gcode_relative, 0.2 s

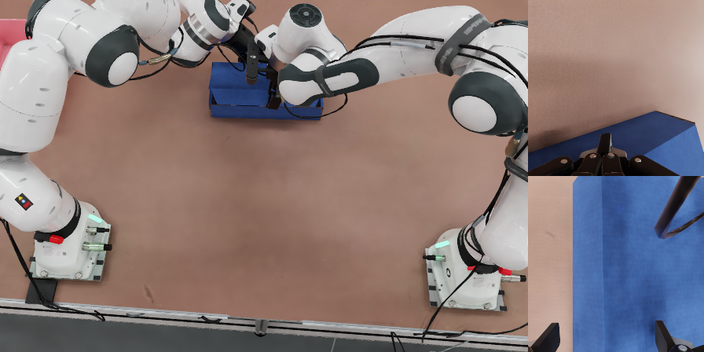R 409 23 117, 9 21 -97, 99 5 11, 89. L 560 30 61, -1 -67 -74, 6 -74 67, 0. Camera -302 3 1166, 39 1 -92, 7 -100 2

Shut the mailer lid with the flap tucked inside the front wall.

T1 G91 G1 X0.2 Y-0.9 Z-4.0 A0.1 B-1.0 C0.0 S88.8
T2 G91 G1 X0.0 Y0.0 Z0.0 A0.0 B0.0 C0.0 S0.0
